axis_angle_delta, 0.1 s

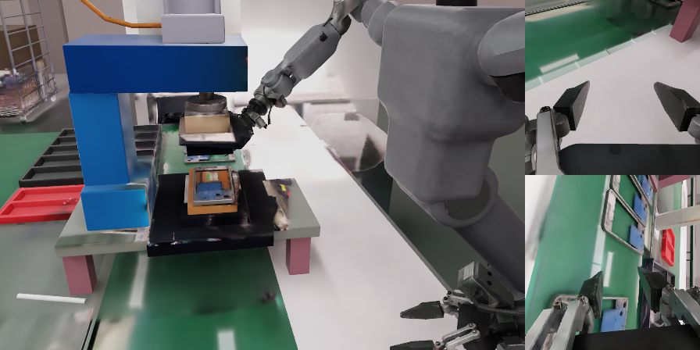R 435 -442 59, 67 48 -57, 53 23 82, 43. L 238 393 75, 72 -50 -47, -58 -82 -1, 73. Camera 499 821 514, -14 -91 -40, -99 15 0

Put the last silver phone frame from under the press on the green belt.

right position: 0.8 4.8 0.6; rotation: -0.46 -0.40 0.79 20.9; gripper: 4.4
left gripper: 7.3
